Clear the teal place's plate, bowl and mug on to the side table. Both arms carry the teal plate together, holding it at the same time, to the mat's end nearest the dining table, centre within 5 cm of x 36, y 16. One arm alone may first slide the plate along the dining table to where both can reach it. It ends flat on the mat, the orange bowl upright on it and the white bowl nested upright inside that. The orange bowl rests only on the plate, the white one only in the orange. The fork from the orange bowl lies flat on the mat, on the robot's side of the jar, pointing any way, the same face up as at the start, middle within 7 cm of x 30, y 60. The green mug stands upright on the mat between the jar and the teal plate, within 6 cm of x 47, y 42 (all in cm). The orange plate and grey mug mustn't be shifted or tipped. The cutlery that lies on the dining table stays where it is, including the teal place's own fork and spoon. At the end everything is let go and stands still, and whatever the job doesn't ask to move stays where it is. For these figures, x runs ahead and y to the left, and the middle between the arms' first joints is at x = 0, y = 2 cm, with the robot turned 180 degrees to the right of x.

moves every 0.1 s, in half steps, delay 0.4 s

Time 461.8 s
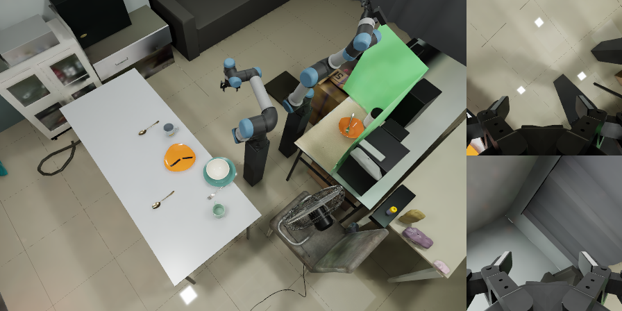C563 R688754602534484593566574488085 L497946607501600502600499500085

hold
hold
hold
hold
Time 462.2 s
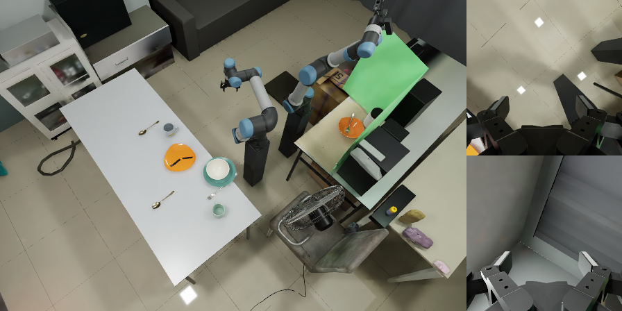C563 R697752594539474588552585502085 L497946607501600502600499500085

R504502499500500502500
R515506503500504508500
R531516509502508516500
R546528513502512526500
R558544519504516534500
R565558521504518540500
R568578525505522546500
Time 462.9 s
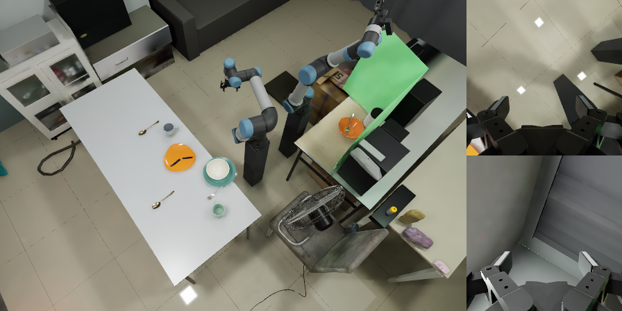C563 R698753594542474587550587502085 L497946607501600502600499500085

R564598526504524550500
R558622525503526555500
R547642524500526558500
R536660520498526560500
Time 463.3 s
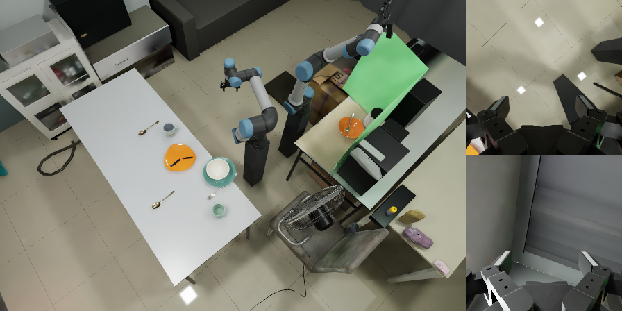C563 R709761597555483582530595500085 L497946607501600502600499500085

R523674517498528560500
R507684513496526559500
R494690508493526555500
R480688503490524552500
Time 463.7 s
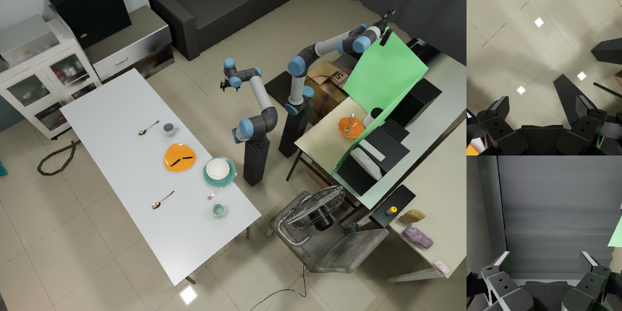C563 R719784601570505571495600499085 L497946607501600502600499500085

R473680498489524548500
R468664493490522544500
R467646492491518537500
R469622491491514531500
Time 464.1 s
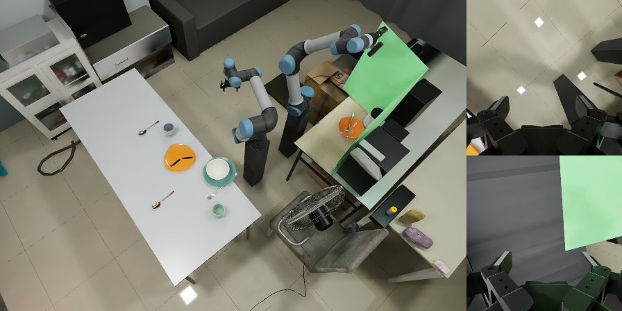C563 R720818604574534558459591499085 L497946607501600502600499500085

R475590492493510522500
R484554494495508514500
R493524498497504505500
R498506500
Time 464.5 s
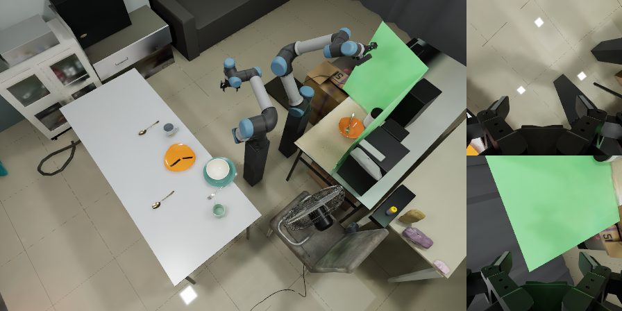C563 R715847602569556546437577501085 L497946607501600502600499500085

hold
hold
hold
R518518489503502503500
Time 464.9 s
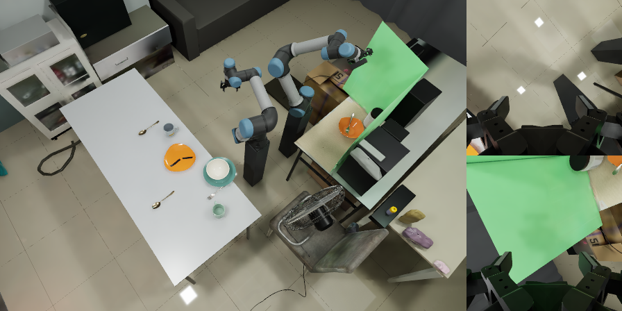C563 R712856602566563541431572501085 L497946607501600502600499500085

R560568461505506513500
R614644427511512528500
R655728399512516542500
R607672431509512531500
R603714432509514537500
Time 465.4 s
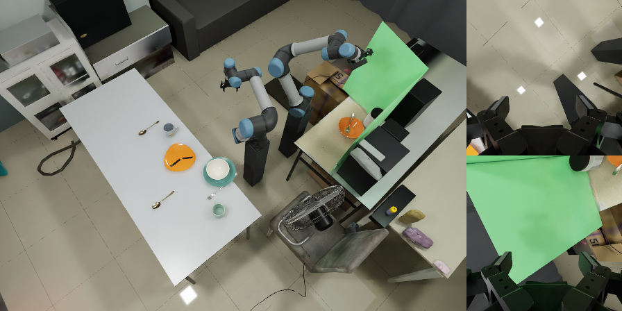C563 R713858600566564541430571502085 L497946607501600502600499500085

R593774434511518545500
R580748441510516541500
R545756458507516539500
R516782471506518544500
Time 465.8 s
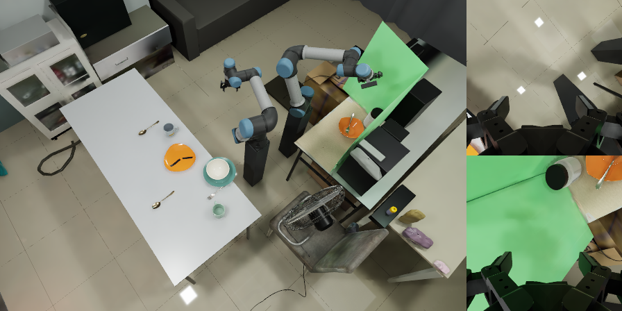C563 R735890586555573540418555512085 L497946607501600502600499500085

R509752477506514540500
R480720493505512536500
R461704501502512534500
R442736506504514540500
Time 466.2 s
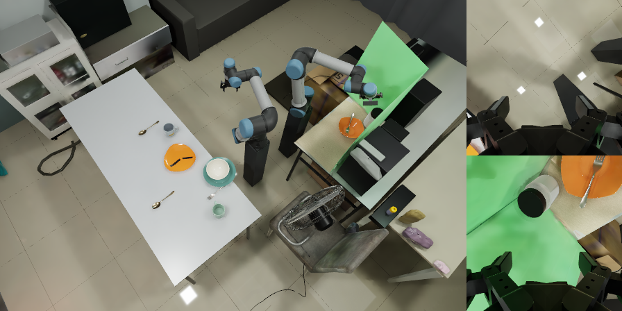C563 R747936577539583539408532524085 L497946607501600502600499500085

R454644507500508525500
R477564506501504512500
R494518501
hold
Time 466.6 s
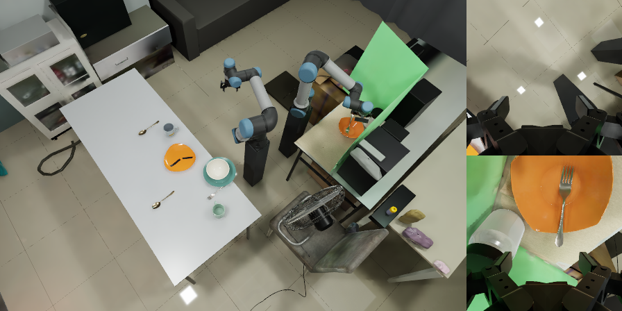C563 R743980575521590539406508533085 L497946607501600502600499500085

hold
hold
hold
hold
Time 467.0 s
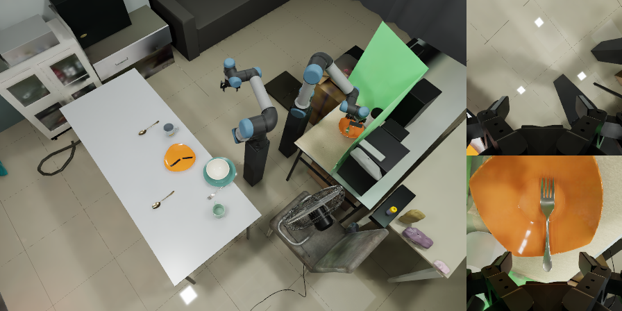C563 R738993576515591539407500536085 L497946607501600502600499500085

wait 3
R500512500500500500472
R500524502500500500472
R499532502500500500474
R497534503500500500490
R497528503
R497530503500500500463
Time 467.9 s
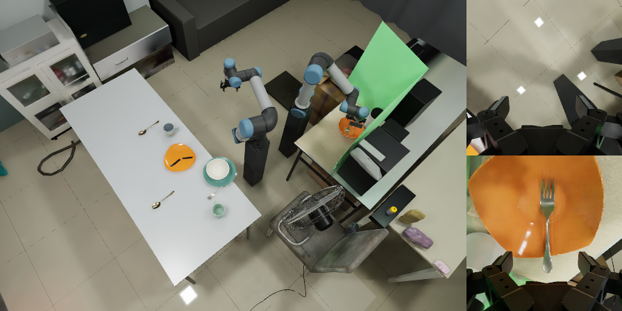C563 R739995576515591539407500536075 L497946607501600502600499500085

R497528503500500500463
R495532503500500500464
R495528505500498502480
R495526505500498502495
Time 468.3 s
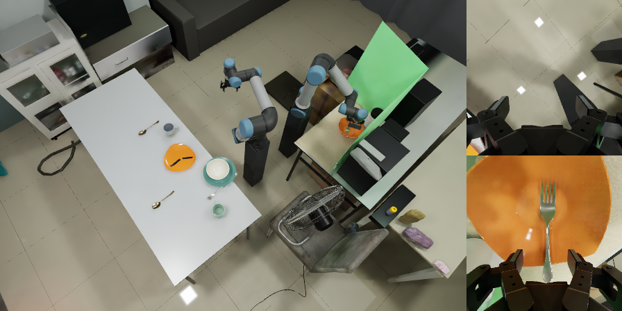C563 R739999576515591539407500536056 L497946607501600502600499500085

R497524505
R497522503
R497520503
R497518503
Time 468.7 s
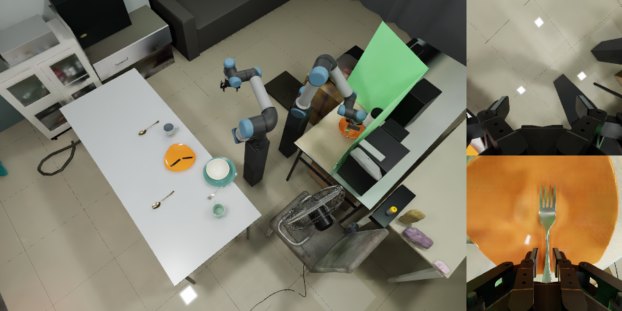C563 R738999576515591539406500535020 L497946607501600502600499500085

R497516503
R497514503
R497512505
R497512505
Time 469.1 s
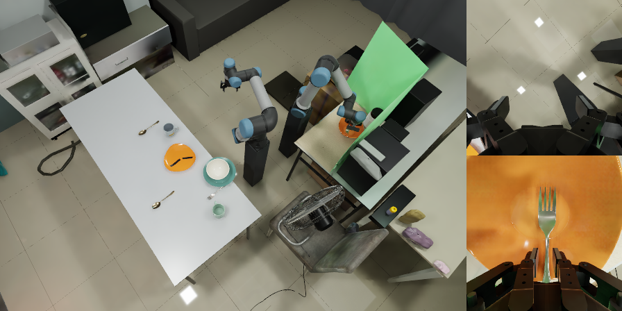C563 R738999577514591539406500535020 L497946607501600502600499500085

R498512507
R497510505
R499510506
R499508504
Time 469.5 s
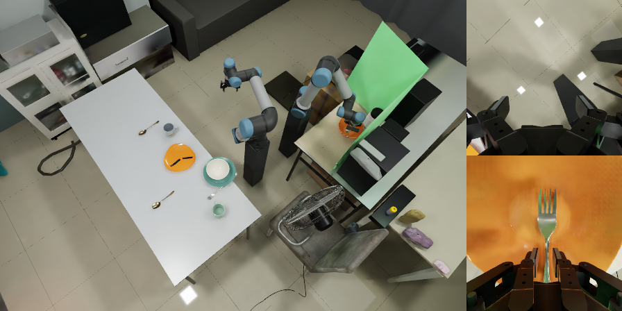C563 R738999577515591539406500535020 L497946607501600502600499500085

R497508505
R497508505
R497508505
R499508504
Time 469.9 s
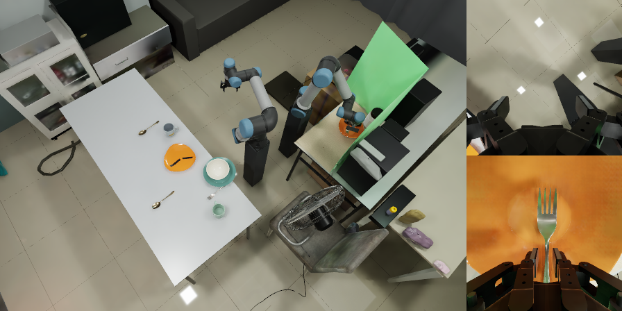C563 R738999578514591539406500535020 L497946607501600502600499500085

R497508505
R497508505
R497508505
R497506505
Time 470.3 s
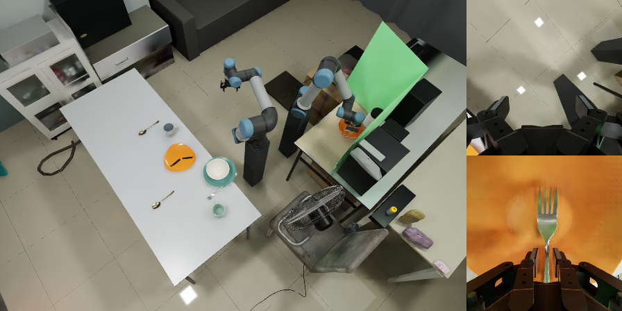C563 R739999578514591539406500535020 L497946607501600502600499500085

R497508505
R497508505
R499506502
R499502502
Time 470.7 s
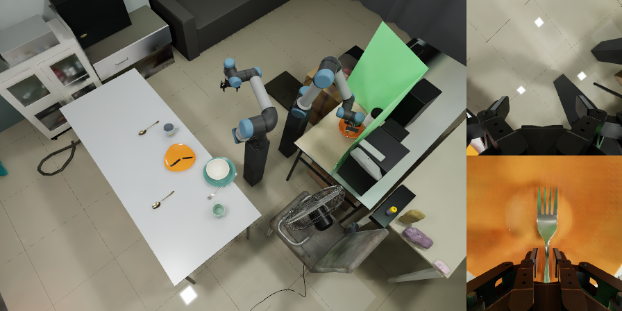C563 R739999578514591539406500535020 L497946607501600502600499500085

hold
hold
hold
hold
